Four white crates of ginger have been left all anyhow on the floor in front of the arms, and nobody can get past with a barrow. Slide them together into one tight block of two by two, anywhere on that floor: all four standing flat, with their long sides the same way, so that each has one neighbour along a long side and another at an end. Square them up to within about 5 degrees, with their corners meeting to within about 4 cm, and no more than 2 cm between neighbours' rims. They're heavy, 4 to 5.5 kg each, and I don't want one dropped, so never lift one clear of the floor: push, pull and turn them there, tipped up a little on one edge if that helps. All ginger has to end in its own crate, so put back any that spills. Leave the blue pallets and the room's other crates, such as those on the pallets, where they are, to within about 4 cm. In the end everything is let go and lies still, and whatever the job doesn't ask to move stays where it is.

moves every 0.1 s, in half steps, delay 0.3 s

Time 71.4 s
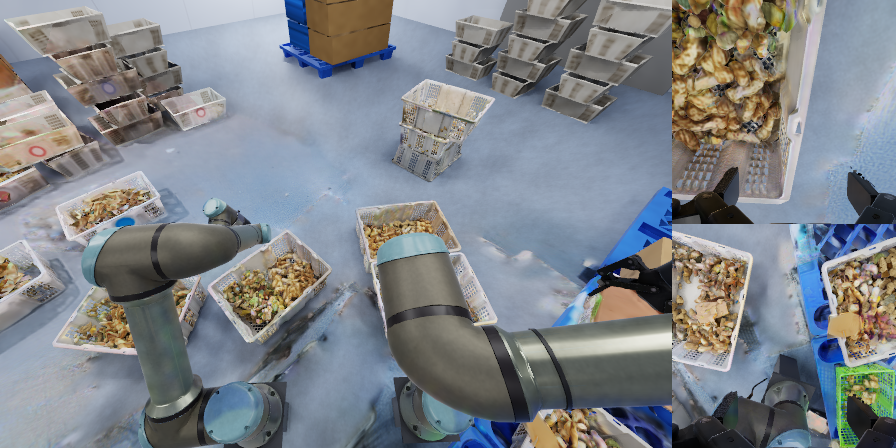C551 R632627293481598493537500407088 L406746426523594527424500565087

L495528496
L498508499
hold
hold
hold
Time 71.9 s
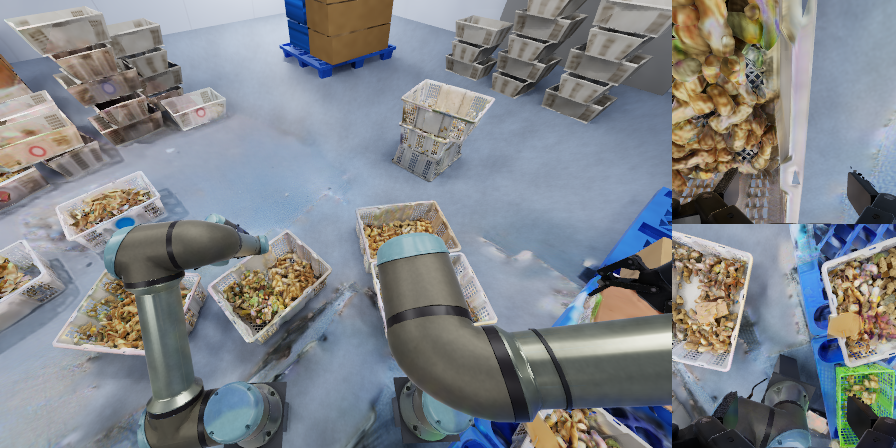C551 R632627293481598493537500407088 L402763425527593526429500571087

L501512504500500500460
L503522509500500500460
L504530512500500500460
L505524510500500500470
L504520508500500500486
L506516508500500500493
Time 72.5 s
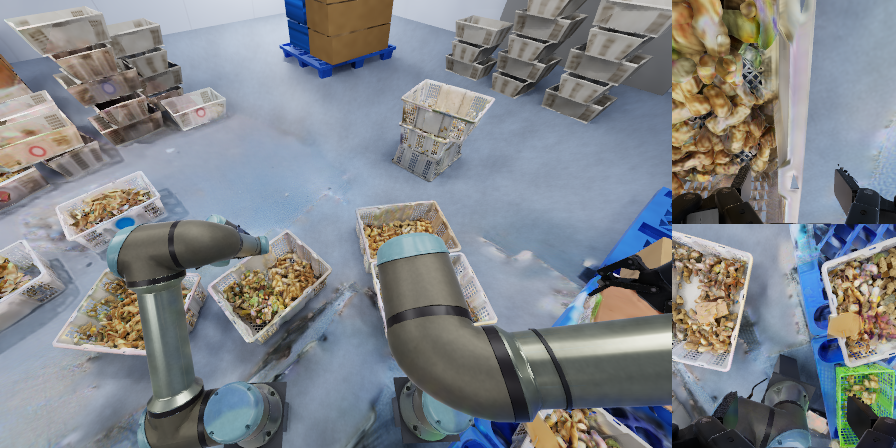C551 R632627293481598493537500407088 L403765426527593526429500571062

L506514506
L504512506
L503510503
L503510505
L505510504
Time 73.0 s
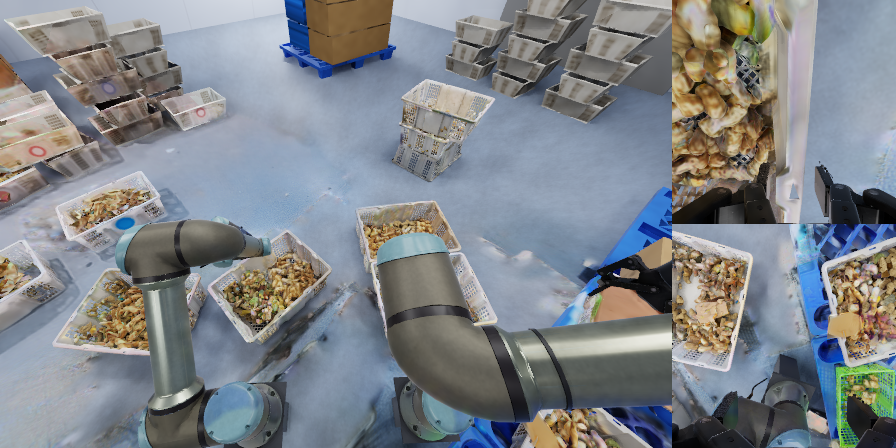C551 R632627293481598493537500407088 L404770427527593526429501571040

L504512506
L505512504
L504512506
L505510504
L504510506
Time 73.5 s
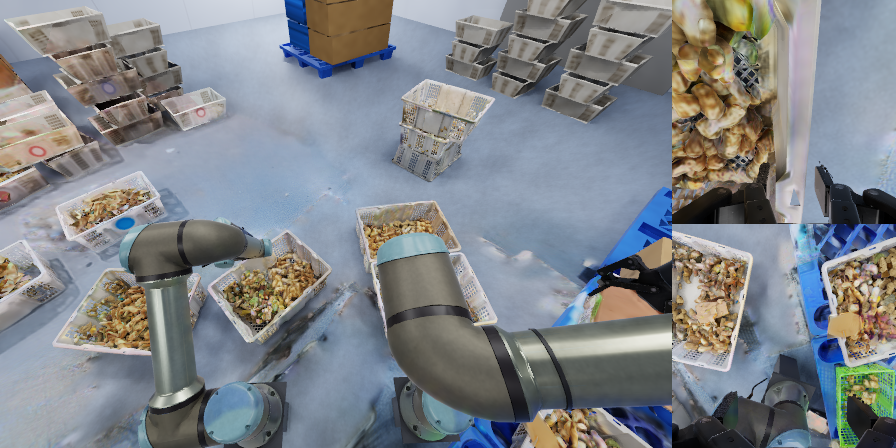C551 R632627293481598493537500407088 L404772428527593526429501571040

L503512503
L504514506
L504514506
L506516506
L504516506500500500494
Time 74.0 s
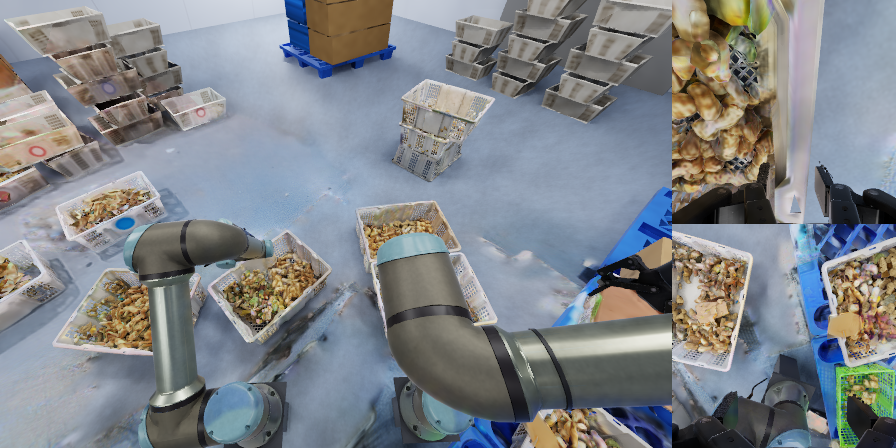C551 R632627293481598493537500407088 L405775429527593526429501571040

L506518506500500500494
L504512506500500500495
L505512504
L503510503
L503508503
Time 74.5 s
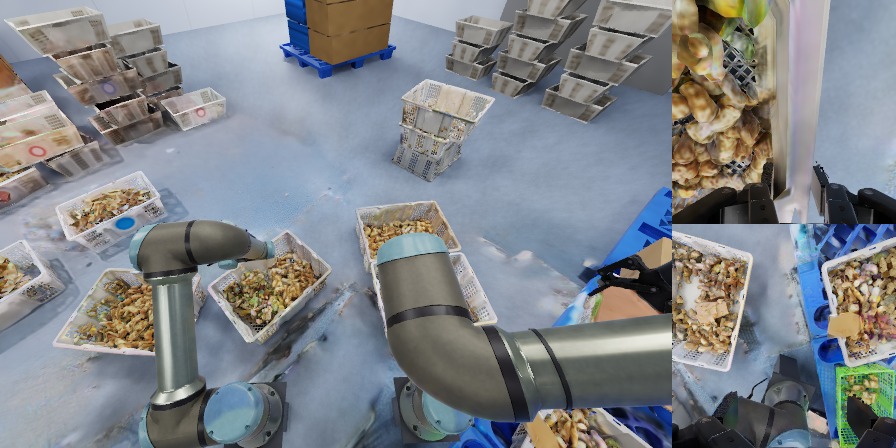C551 R632627293481598493537500407088 L406778430527593526429501571034

L501504503502500501492
L501500503502500501492
L502500501500500500492
hold
hold
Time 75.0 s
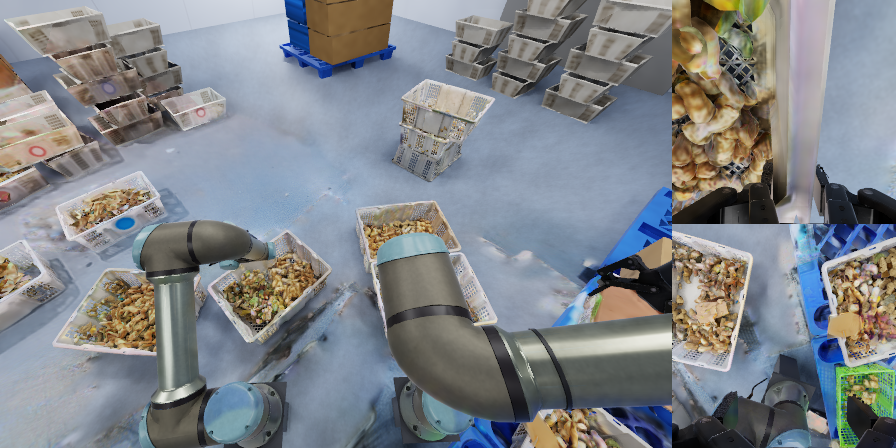C551 R632627293481598493537500407088 L406780430527593527429500571030

hold
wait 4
L500498500500500500494
L500498500500500500494
L500496500500500500487
L500494500500500500493
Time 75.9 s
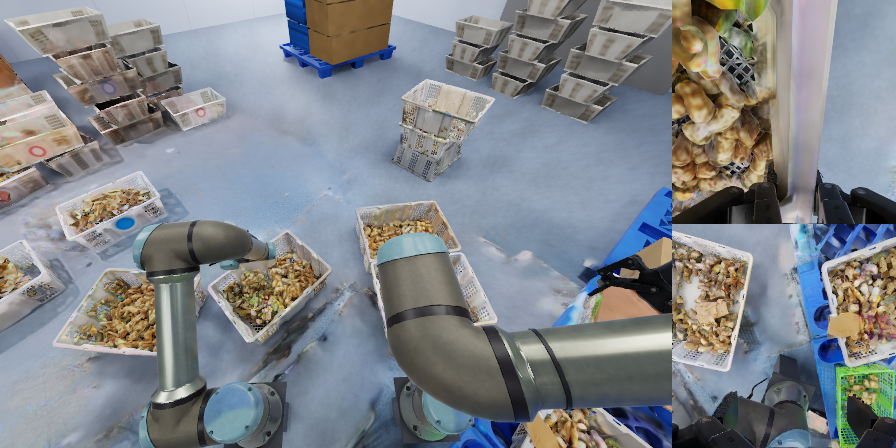C551 R632627293481598493537500407088 L407780430527593526429500571026

L500492500500500500487
L500490500500500500488
L500486500500500500482
L501484503502500501482
L501482503502500501482
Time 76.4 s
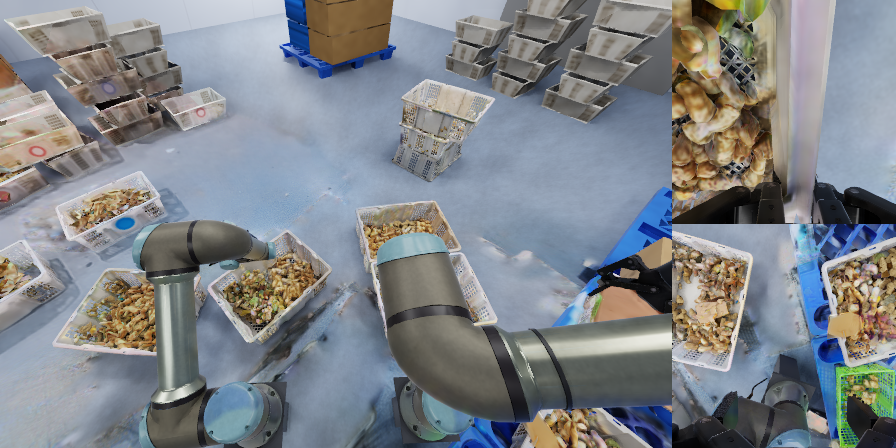C551 R632627293481598493537500407088 L407780430527593526429501571018

L501482504
L500480506
L500478506
L499476508
L501476509
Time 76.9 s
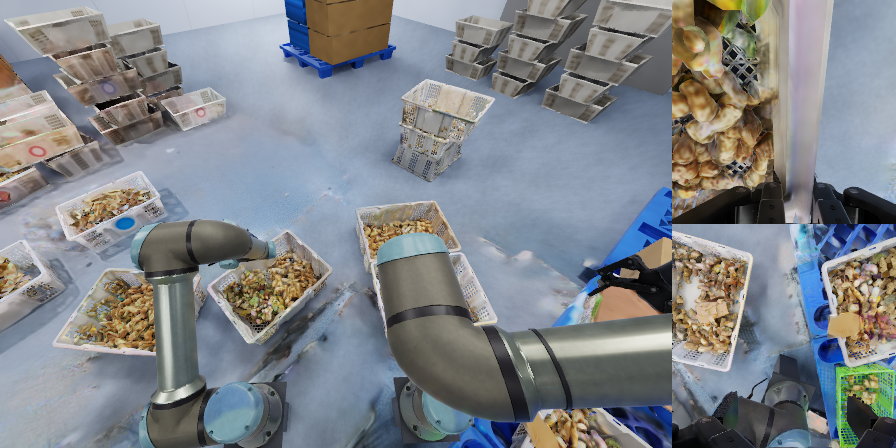C551 R632627293481598493537500407088 L407778430527593525429501571017

L501480511
L500482513
L498484512
L498484512
L498484512
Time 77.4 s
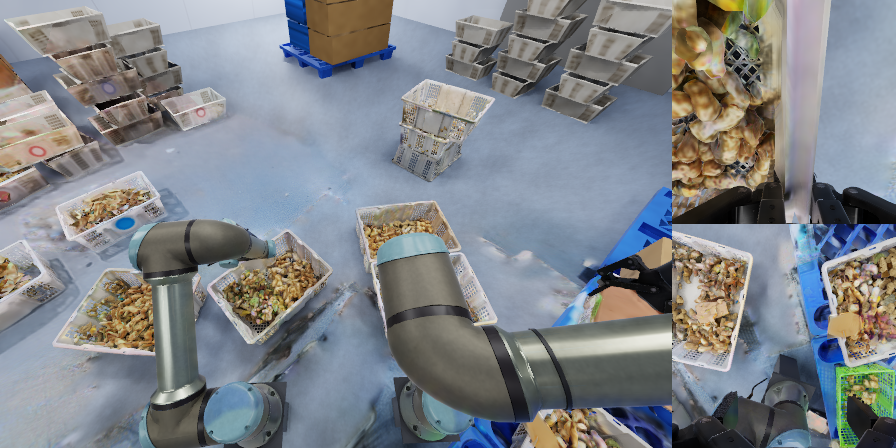C551 R632627293481598493537500407088 L407776429527593525429501571017

L498484512
L498484512
L498484512
L503484511
L507482511
L510482509
L511482510
L511482510504504499490
L513482513
L515482511
L516482514502504501490
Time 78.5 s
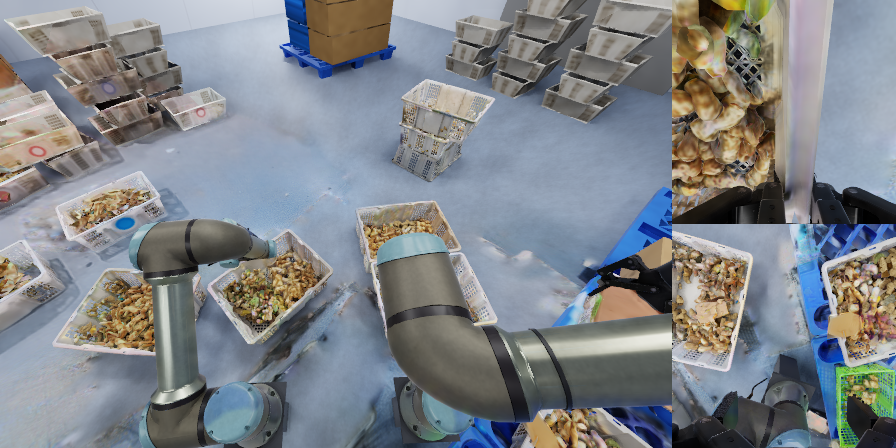C551 R632627293481598493537500407088 L408776429526593525429501571017

L516482514
L516486516502504501490
L516486516504504499490
L516486516504504499490
L514488515504506499490
